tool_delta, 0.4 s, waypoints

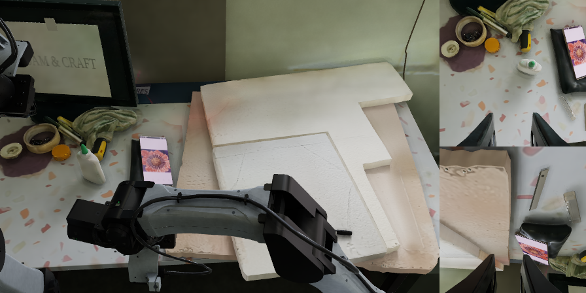R -122 738 445, 9 80 59, -100 7 5, 21. L -356 532 564, 2 86 50, 100 1 -6, 29. Camera 844, 0 75 66, 100 0 0

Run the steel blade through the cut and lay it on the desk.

R482501475494499506501 L500500500500500500501
